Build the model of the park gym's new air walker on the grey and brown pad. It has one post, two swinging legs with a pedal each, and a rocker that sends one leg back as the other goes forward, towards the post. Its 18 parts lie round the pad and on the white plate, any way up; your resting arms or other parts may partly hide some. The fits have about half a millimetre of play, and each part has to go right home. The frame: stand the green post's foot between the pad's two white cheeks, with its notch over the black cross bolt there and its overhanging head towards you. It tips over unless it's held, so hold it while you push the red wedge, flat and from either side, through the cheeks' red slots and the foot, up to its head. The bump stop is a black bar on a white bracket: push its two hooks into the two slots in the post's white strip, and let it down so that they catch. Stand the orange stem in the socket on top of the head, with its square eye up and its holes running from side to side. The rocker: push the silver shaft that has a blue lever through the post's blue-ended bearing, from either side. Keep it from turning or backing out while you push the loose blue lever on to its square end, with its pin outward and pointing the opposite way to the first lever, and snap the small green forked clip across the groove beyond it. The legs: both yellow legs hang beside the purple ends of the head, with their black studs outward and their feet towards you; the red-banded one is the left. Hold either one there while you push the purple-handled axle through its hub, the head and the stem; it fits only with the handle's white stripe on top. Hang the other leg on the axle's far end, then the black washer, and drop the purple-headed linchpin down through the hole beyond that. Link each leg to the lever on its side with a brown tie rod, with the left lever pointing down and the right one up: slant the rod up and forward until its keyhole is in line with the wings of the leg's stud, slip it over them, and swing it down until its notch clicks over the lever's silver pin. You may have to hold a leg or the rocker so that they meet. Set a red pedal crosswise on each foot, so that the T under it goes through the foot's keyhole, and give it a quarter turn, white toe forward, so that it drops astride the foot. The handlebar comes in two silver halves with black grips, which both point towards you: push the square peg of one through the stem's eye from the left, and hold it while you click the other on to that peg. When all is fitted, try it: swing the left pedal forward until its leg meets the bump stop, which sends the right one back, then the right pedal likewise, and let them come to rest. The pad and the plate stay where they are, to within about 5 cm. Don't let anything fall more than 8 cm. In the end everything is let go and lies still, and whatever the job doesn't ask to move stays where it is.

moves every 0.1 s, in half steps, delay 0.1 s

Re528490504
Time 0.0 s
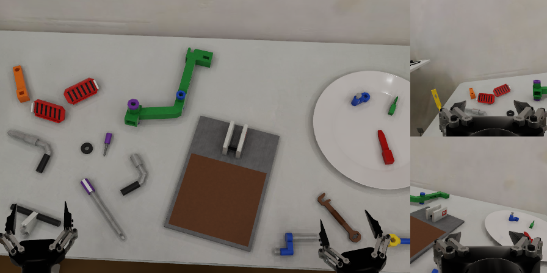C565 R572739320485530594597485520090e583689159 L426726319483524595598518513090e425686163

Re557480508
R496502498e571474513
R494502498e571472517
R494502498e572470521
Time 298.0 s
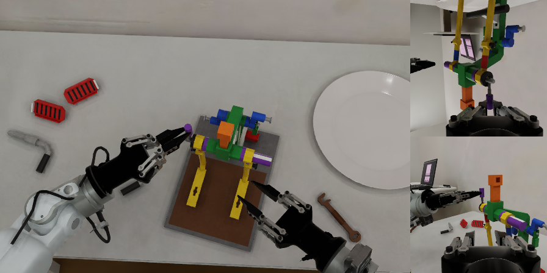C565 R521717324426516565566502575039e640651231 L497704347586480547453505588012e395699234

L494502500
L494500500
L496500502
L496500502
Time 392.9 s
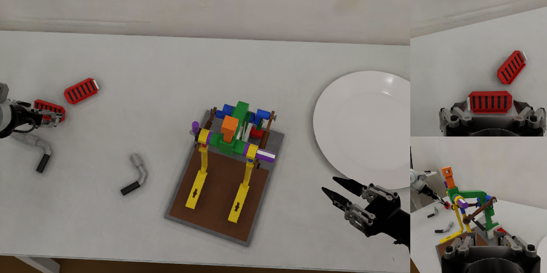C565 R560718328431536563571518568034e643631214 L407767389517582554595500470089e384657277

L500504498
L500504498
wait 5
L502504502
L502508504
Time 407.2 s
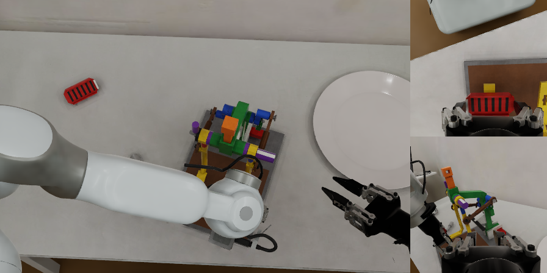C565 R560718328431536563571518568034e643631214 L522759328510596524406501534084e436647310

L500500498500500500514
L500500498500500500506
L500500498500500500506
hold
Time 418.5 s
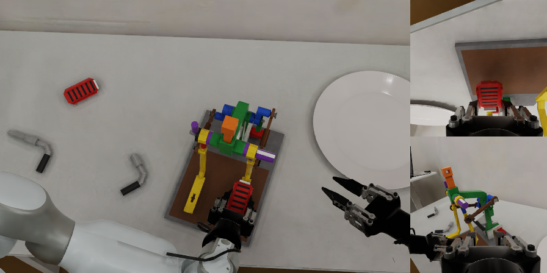C565 R560718328431536563571518568034e643631214 L525757335526562574406499533042e426676297

hold
L496502504500502500490
hold
L496502502502504500490
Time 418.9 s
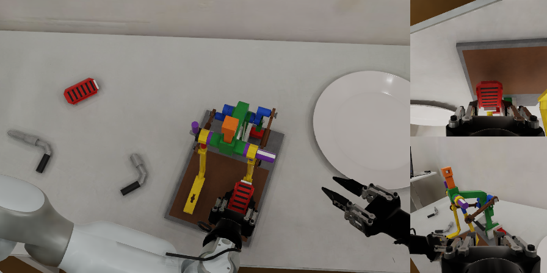C565 R560718328431536563571518568034e643631214 L525757335527563573406500534042e426677296

hold
hold
hold
hold
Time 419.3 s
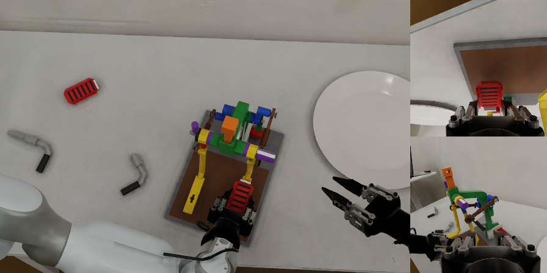C565 R560718328431536563571518568034e643631214 L525757335528562574407499536042e425677296

L500500500498500500523
L500500500498500500523
L500500500500500500521
L502498502502500500506
hold
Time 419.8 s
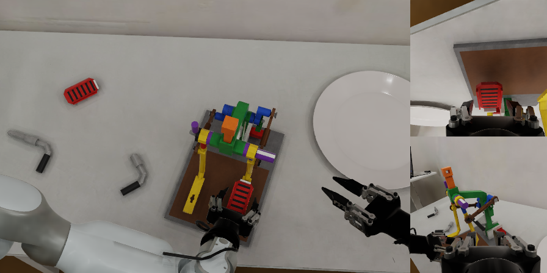C565 R560718328431536563571518568034e643631214 L525757335528562573407499536063e425676296

hold
hold
L495488486
L490476471
L482466465496500496500
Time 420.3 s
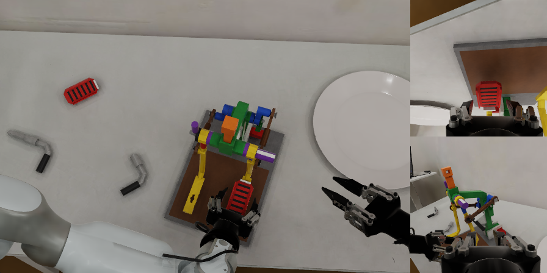C565 R560718328431536563571518568034e643631214 L524756334527562574406499535064e424676296

L476462468493498490500
L464470494487492481500
L459480515478490473500
L448480533478488469500
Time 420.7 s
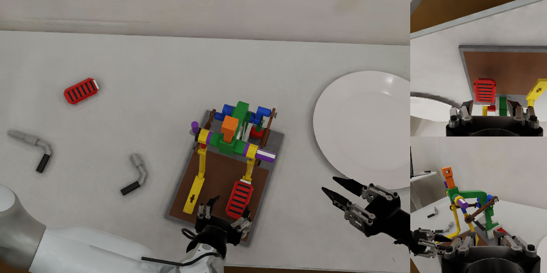C565 R560718328431536563571518568034e643631214 L518751329531565569406511532064e414673293

L450476531480488467500
L446482528482488469500
L448482528482486469500
L445488524482486469500
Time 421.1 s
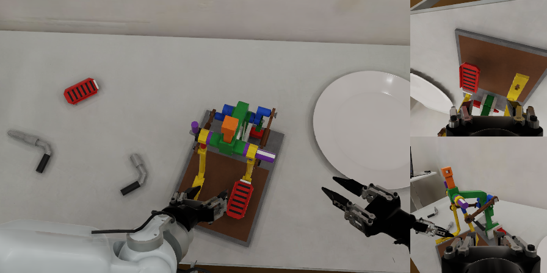C565 R560718328431536563571518568034e643631214 L508748335541567562409536521064e396666285

L447492522482486467500
L445498522482484467500
L443500524484484469500
L446504528486484469500
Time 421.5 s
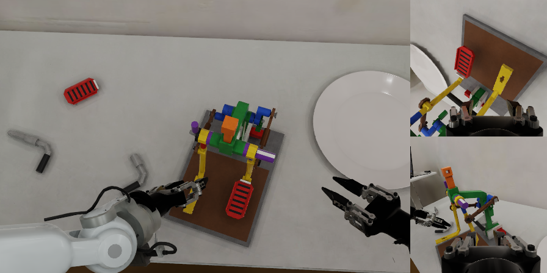C565 R560718328431536563571518568034e643631214 L498747339551564557419559505064e384662274

L446506532486484469500
L448506535486484469500
L450506539486482469500
L452508539486480469500
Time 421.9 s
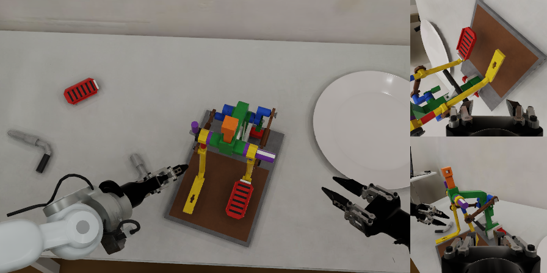C565 R560718328431536563571518568034e643631214 L489747345560557556436576490064e378660266

L452508537488480469500
L452508535490480471500
L452508533490480471500
L454508533490480469500
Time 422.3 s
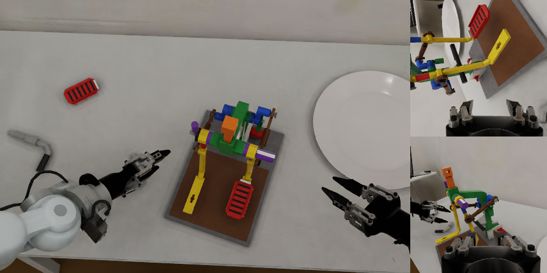C565 R560718328431536563571518568034e643631214 L481748352564548560458587475064e376661262

L452508533490480469500
L454510531490478471509
L456508531492478470509
L462508529492478468519
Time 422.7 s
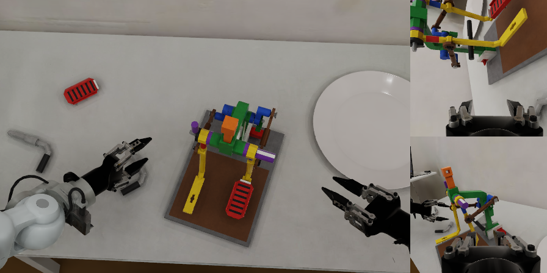C565 R560718328431536563571518568034e643631214 L472749358564537567484592464068e376664259

L460508529492478468514
L460508527494476470514
L460508527494476470507
L466510524492476470500
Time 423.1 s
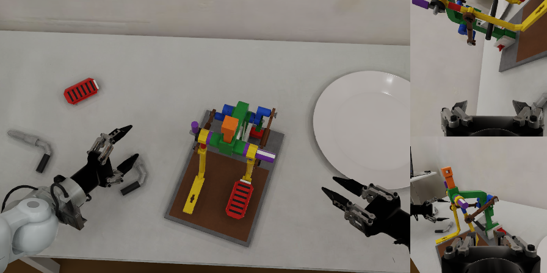C565 R560718328431536563571518568034e643631214 L464750364560526576512590459087e377668258

L464508526494476470500
L466506524494474470500
L463508522494474472500
L467506522494474472500
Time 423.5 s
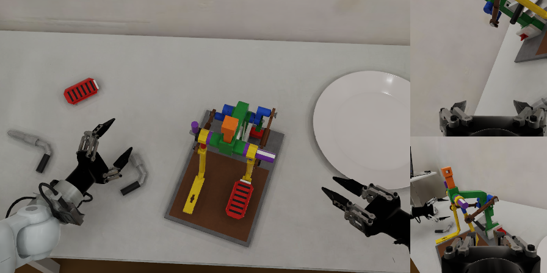C565 R560718328431536563571518568034e643631214 L457751369550518585539583459089e380673257

L468506524494474472500
L470506524496472472500
L469508522496472472500
L475512520494472472500e520524507
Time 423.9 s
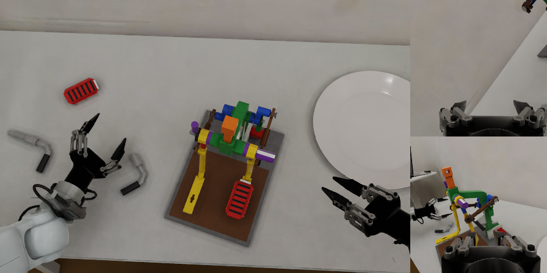C565 R560718328431536563571518568034e643631214 L450752373536513593562571467089e383678256

L473512522494470474500e521522509
L479510523494472476500
L479508523494472476500
L485504513497482486500
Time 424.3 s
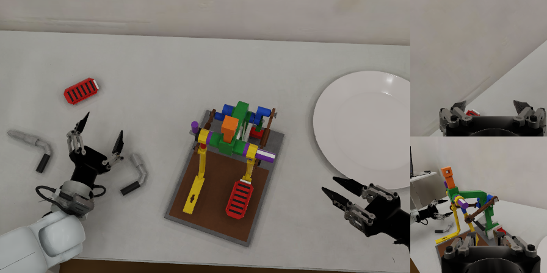C565 R560718328431536563571518568034e643631214 L445755378518512598580556479089e387683257

L489506511499484486500
L483508513497482484500
L489506513497484486500
L489502509497488492500
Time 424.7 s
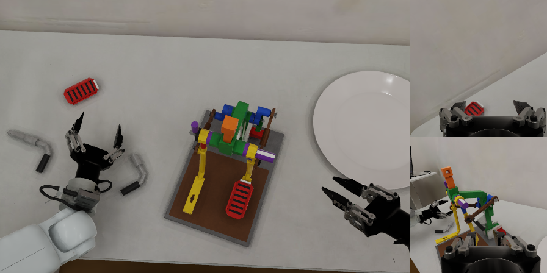C565 R560718328431536563571518568034e643631214 L443756380507513599588547488089e390687257

L490506507497488492500
L493506509497486490500
L493506511497484488500
L491506511497484488500
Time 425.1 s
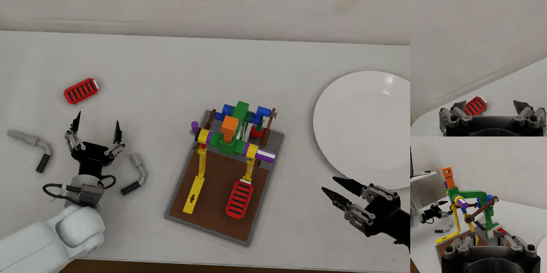C565 R560718328431536563571518568034e643631214 L441757382498515599591541496089e393689257

L494504506497490492500
hold
hold
hold
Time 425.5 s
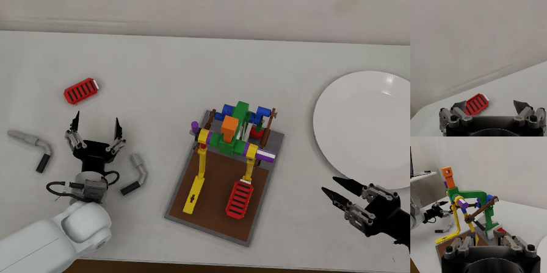C565 R560718328431536563571518568034e643631214 L440758383493516598593536500089e395691258

hold
L492506507497488490500
L487512515495474482500
L489514519493468478500
L487514521490468477500
L483510521493468478500
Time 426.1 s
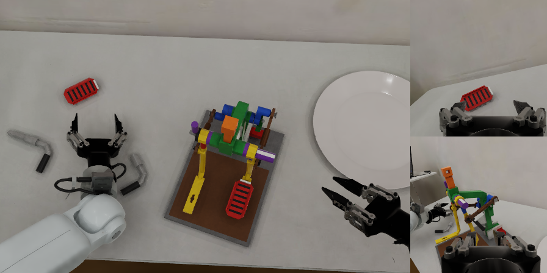C565 R560718328431536563571518568034e643631214 L438761385478523595596525516089e401695259

L485506523493468478500
L487508519493470478500
L487504519493474482500
L489504515495482488500
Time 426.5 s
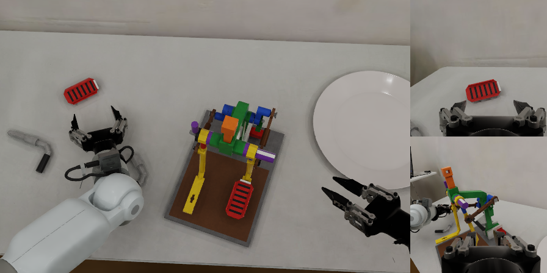C565 R560718328431536563571518568034e643631214 L435763388462533586593512536089e409698263

L491502513495482488500
L489504511493480486500
L495500514495482486500
L493500513497484490500
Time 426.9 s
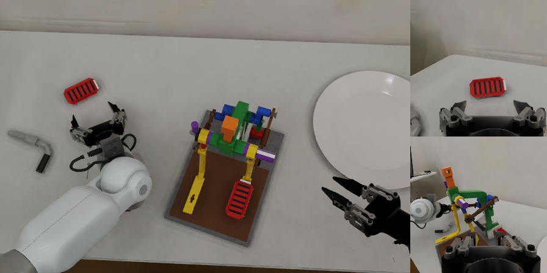C565 R560718328431536563571518568034e643631214 L433765390455541579588505547089e414700266

L493504509495486492500
L494502506498492494500
L496496504
hold
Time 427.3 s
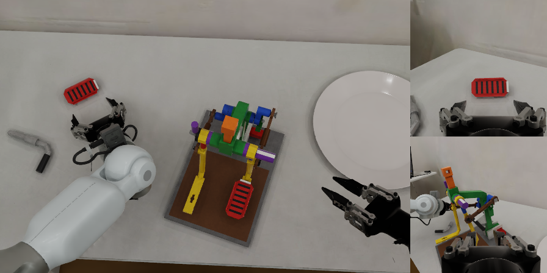C565 R560718328431536563571518568034e643631214 L432765391451545575584502554089e417700268

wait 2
L489500519502502500500
L482500533504502500500
L480498525
L485502521
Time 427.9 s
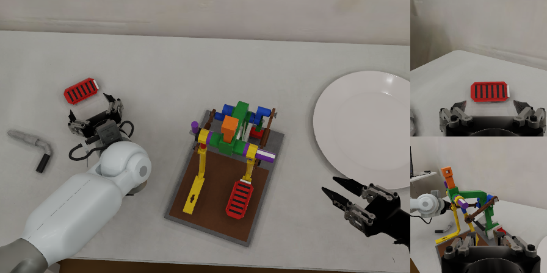C565 R560718328431536563571518568034e643631214 L430765395452544576585501553089e417699269

L489506523502502500500
L488504525
L487504519
L495500514
